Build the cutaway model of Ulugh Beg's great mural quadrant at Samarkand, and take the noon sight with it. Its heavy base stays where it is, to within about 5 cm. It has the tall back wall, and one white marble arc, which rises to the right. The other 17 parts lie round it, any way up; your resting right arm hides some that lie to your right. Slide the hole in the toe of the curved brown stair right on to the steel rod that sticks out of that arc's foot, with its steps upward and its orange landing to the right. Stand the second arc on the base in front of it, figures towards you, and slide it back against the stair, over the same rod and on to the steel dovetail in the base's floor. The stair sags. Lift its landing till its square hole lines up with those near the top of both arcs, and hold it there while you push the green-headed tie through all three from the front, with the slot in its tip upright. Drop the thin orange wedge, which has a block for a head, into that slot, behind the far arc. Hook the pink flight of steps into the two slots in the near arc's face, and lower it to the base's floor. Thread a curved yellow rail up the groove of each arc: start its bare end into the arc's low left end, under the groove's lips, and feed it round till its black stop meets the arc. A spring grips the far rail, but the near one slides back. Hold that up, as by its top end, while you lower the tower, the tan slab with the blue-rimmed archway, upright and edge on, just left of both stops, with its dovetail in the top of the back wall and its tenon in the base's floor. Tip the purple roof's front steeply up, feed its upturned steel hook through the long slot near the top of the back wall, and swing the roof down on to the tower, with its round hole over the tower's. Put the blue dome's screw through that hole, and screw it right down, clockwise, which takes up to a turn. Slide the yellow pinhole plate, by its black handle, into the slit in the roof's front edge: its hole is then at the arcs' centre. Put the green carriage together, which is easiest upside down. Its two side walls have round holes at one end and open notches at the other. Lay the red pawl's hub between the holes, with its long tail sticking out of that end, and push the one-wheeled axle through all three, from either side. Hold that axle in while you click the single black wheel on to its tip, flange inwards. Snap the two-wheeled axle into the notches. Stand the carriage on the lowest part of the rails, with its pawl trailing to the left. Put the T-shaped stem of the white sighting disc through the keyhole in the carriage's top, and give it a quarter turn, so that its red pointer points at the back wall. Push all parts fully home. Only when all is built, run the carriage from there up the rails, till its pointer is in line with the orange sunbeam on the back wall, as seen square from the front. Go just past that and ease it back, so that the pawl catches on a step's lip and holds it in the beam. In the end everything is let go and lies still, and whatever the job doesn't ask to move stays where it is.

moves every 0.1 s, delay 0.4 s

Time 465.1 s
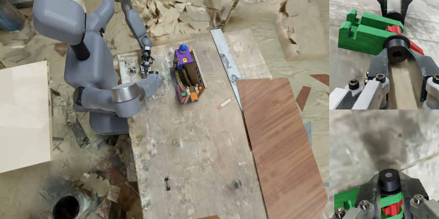C575 R465769361475594523403475494022e464630291 L463768379499524403403476496021e423684501

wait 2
R500500501
R500499504
R500499505
R500500507
R500500508
R500500508
R500500505
R500500503
R500500503
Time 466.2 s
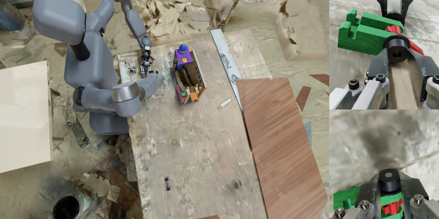C575 R464769363474594523403475494022e464630291 L463768379499524403403476496021e423684501

R500500503
R500499502
R500500500
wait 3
R500500500500500500516 L500500500500501500516
R500500500500500500516 L500500500500501500516
R500500500500500500514 L501500500500501500514
R500500499499500500505 L502500501500500499505
L502500501
L502500501
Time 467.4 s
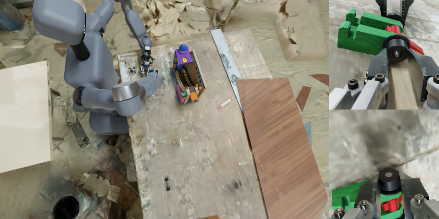C575 R464769364475594523403475494032e465630292 L462768379498524403403476497031e423684501

hold
hold
hold
hold
hold
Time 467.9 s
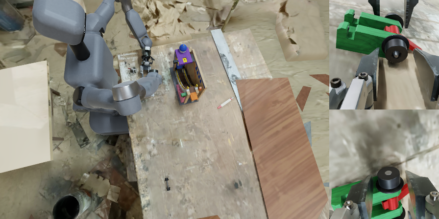C575 R464769364474594523403475494036e464629292 L462768379497524403403477497036e423684501

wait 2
R503490497 L500498507
R506479495 L500496515
R513477484500503500500 L501493520
R516480475499506500500 L501491521
R514485474498507500500e480484488 L501491517e478498507
R512491472498508500500e482486491 L501497510e486502504
R512496466497509500500 L500502504
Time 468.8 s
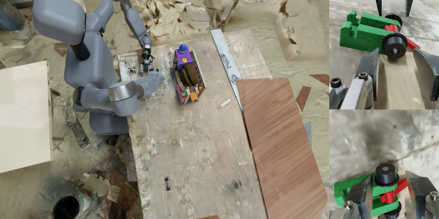C575 R466763361474594522403474495036e461626290 L462766384498523403403477497036e420683502

R511498462497510501500 L499505502
R507499474498507501500 L499504501
R506500474499508502500 L499502500
R506500468499510502500e487495489
R508501461499512502500e485494488
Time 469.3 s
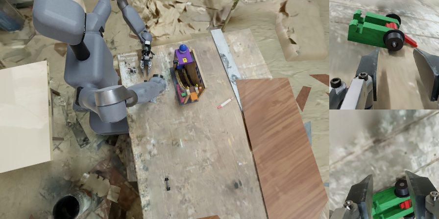C575 R472759345476595522404474509036e453621283 L463765389498524403403477496036e414683504

R506500472499508501500
R506501473499508501500
R506501469500510502500
R507502462500512502500
R505502473500509502500e492500492
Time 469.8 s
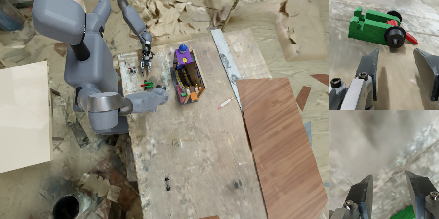C575 R475759331477595523407472524036e447620276 L463765389498524403403477496036e414683504

R505502473499508501500e493499494 Le495503501
R507502467499509501500 Le495504501
R508503462500511501500
R506502473500508501500
R506502474500508500500
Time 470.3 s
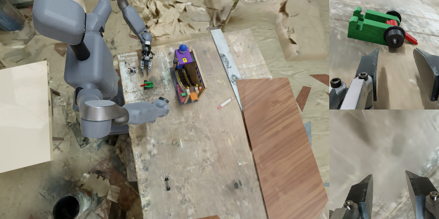C575 R477760317478594526413469538036e442621270 L463765388498524403403477497036e414683504

R507502469500509500500
R508503462500510500500
R506502473500507500500
R506501474499507500500e495501496
R508501469499507499500e494500495
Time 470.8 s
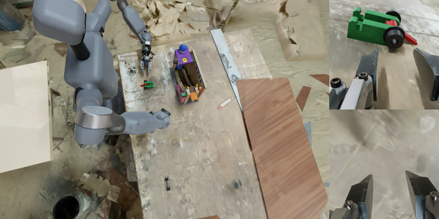C575 R480760302482594528420469551036e438622265 L463765389498524403403477497036e413684504

R510501462499509499500
R506501473500507499500
R506501473499506498500
R507500469499506498500
R509500463498508498500
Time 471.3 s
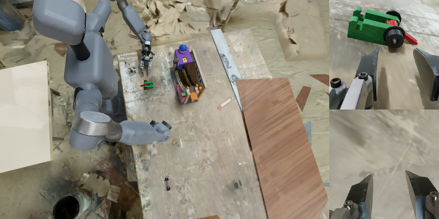C575 R484761286486595529427470562036e434623261 L463765389498524403403477497036e413684504

R506500473499506499500
R506499473499505499500
R507499468498506498500
R509499462498507497500
R506499474499505498500
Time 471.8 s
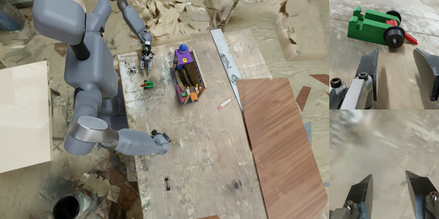C575 R487760272492596528433474570036e431624258 L463765389498524403403477497036e413684504

R506499474498505498500
R507498469498506498500 Le496503501
R508498462498507497500 Le496503501
R505499473499505498500
R505498474498505498500e501501500
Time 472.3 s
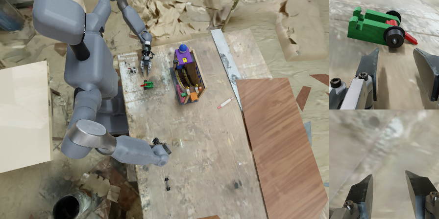C575 R491759258498597526439478576036e429625255 L463765389498524403403477497036e413684504

R506497469498505498500e501501500
R506497461496506498500
R504499472498505498500
R504500473498505498500
R505498467498505497500
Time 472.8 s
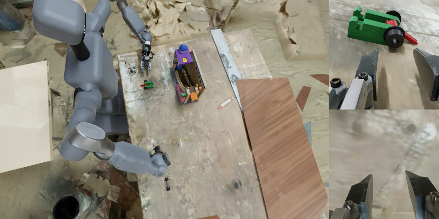C575 R494757243504597523446483582036e428627253 L463765389498524403403477497036e412685505

R506497462497506497500
R503499473498505498500
R503499474498505498500
R504499468498506497500
R505498461497507497500
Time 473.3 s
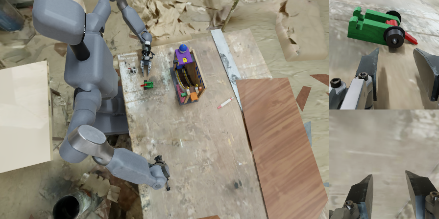C575 R497756227511598518453489588036e427629251 L463765389498524403403477497036e412685505

R503499472498505498500
R502500472498506498500
R501501468498507498500
R501501462498508497500
R501501472499506498500
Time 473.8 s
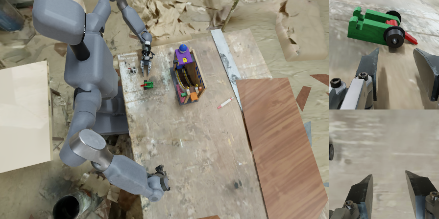C575 R500754213517598512461495592036e426632248 L463765389498524403403477497036e412685505

R499503477499505499500e504506497
R498503480499505499500e504506498
R496504479499505499500
R497504482499504499500
R498504486499503499500
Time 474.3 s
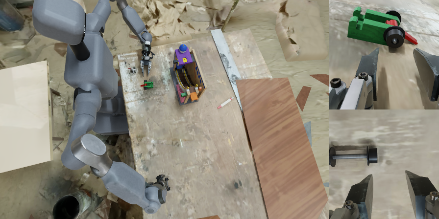C575 R501753200522597508471499596036e426636245 L463765389498524403403477497036e412685505

R498503489
R498503491500502500500
R498503492500503500500
R498503493
R499502492500502500500
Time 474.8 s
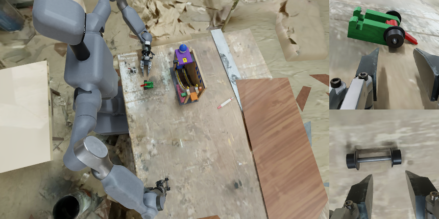C575 R501754192525597505476501597036e426638244 L463765389498524403403477497036e412685505

R499502494
R499502498
R498503500
R498503501
R498503501
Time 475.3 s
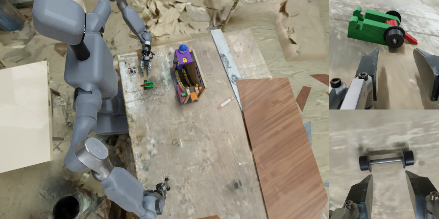C575 R501754189525597504480501598036e426639243 L463765389498524403403477497036e412685505

R498502500
R498502500
R498502500
R498503500
R498503500
R499502500
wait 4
R503514502500500500540
R507524503500500499540
R506522503500500500540
R505518502500500500523
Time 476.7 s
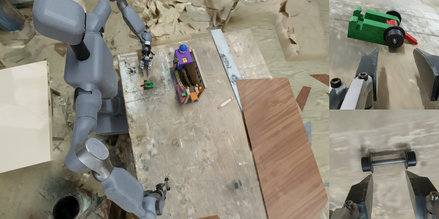C575 R500754188525597504480501598036e427641243 L463765389498524403403477497036e412685505

R506515500499500500512
R504516501500500500505
R503511501
R502509500
R503507500
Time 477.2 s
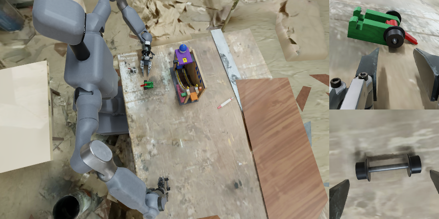C575 R503764189526597504480501598087e429645241 L463765389498524403403477497036e412685505

R503508500
R502508499
R502508499
R502507500
R502504500
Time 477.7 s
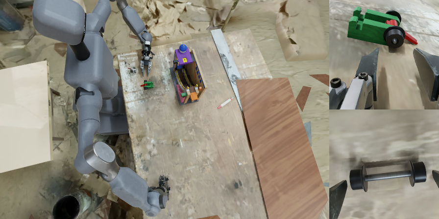C575 R504768190526597504480501598088e430648240 L463765389498524403403477497036e412685505

hold
hold
hold
R500500499500500500460
R500500499500500500460
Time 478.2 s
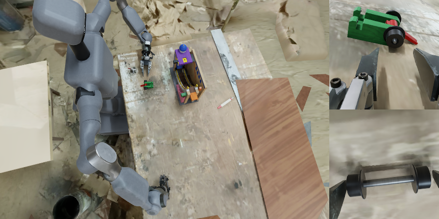C575 R505771190525597504480501598088e431650240 L463765389498524403403477497036e412685505

R500500500500500500460
R500500501500500500460
R500500501500500500460
R500500501500500500460
hold
